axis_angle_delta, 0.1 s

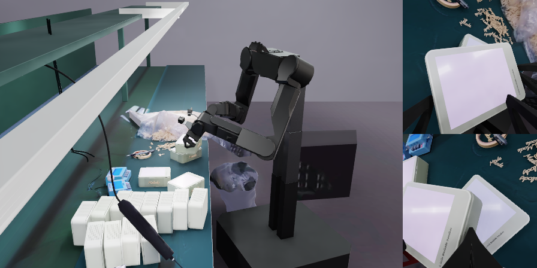R 363 -152 120, 67 10 -74, -30 -87 -39, 0. L 411 -47 140, 13 -63 -76, -69 -61 38, 91. Camera 984 1690 840, -32 -88 -34, -94 34 0

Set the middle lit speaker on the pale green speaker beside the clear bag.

right position: -0.2 -2.2 1.3; rotation: 0.25 -0.81 -0.52 2.5
left position: -1.7 -5.3 1.1; rotation: -0.35 -0.04 -0.93 5.8; gripper: 9.0
